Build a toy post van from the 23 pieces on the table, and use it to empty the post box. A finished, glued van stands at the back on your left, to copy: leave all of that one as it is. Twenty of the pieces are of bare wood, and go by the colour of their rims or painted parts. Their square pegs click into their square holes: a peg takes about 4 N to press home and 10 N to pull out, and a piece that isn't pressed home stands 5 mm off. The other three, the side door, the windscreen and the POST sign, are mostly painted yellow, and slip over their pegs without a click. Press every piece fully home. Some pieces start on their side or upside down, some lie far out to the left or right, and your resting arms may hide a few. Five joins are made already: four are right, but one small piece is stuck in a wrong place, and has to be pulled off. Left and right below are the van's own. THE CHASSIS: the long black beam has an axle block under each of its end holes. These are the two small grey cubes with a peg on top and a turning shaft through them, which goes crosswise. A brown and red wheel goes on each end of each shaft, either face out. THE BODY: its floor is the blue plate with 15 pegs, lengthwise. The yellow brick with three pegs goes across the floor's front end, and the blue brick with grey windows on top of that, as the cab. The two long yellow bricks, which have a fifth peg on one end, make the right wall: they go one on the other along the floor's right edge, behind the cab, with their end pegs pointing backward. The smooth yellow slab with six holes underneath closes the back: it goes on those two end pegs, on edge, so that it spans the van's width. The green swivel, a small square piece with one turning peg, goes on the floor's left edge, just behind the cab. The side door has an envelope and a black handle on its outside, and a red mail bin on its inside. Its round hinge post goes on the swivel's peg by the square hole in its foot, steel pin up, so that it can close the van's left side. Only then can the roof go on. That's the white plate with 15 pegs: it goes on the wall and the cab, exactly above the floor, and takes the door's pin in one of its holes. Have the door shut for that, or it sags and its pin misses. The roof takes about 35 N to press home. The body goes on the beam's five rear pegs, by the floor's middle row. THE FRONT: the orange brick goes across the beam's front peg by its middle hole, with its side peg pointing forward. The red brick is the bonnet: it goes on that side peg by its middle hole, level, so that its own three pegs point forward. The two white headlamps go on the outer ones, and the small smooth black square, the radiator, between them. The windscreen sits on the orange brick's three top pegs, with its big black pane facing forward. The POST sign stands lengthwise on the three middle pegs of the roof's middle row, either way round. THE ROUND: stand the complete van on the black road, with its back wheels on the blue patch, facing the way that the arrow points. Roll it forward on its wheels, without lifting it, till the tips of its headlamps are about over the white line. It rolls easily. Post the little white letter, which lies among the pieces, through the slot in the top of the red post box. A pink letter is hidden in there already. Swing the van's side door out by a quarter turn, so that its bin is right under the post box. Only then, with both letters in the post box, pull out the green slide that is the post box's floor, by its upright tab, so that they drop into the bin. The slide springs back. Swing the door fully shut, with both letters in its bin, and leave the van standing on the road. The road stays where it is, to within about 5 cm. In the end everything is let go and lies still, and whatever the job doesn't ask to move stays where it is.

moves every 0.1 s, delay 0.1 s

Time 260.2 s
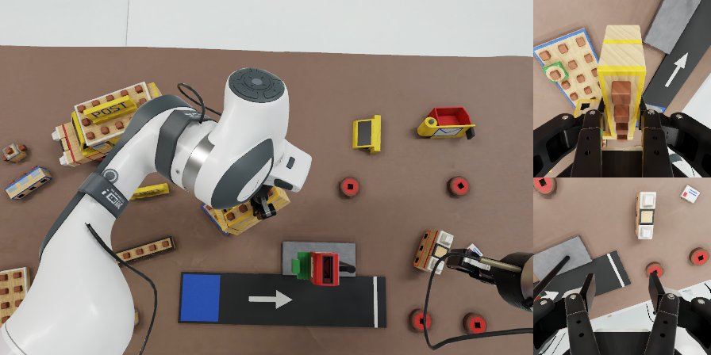C581 R588650234500600500592500460057e611580117 L496683262494593465544471415032e432606191

L480514500506485528490
L481518501507486528490
L482518502507487527490
L486511503507489521490
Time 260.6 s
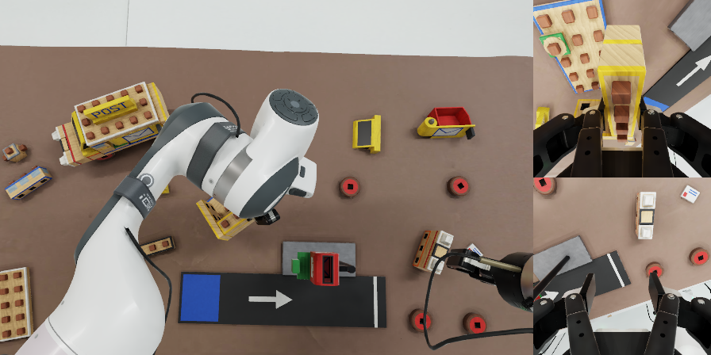C581 R588650234500600500592500460057e611580117 L492690260477591466557484419032e436609191

L488508504506492516490
L489504506506493512490
L488501506505494510490
L488499506505495509490
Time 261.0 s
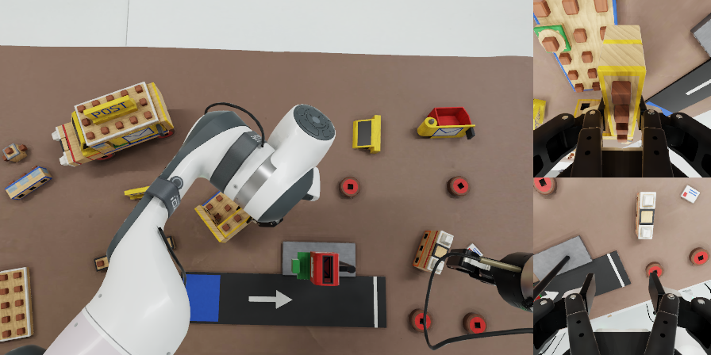C581 R588650234500600500592500460057e611580117 L491697259468589466563493422032e440613192

L489497506505495509490
L491498506505496508490
L492498505505497507490
L493499506505497506490
